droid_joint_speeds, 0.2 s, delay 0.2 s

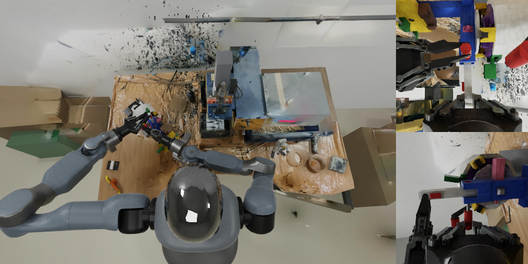R joints -25 72 -46 104 130 19 9, 423 275 205, 52 85 -10, -13 -4 -99, 15. L joints 52 12 10 -115 100 21 -22, 466 240 273, 67 -70 -26, 73 69 1, 14. Camera -16 -15 1283, 36 1 -93, -1 -100 -1

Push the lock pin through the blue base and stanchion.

[-0.01, 0.04, -0.06, 0.02, 0.00, -0.06, -0.02, 1.00, 0.00, 0.00, 0.00, 0.00, 0.00, 0.00, 0.00, 1.00]
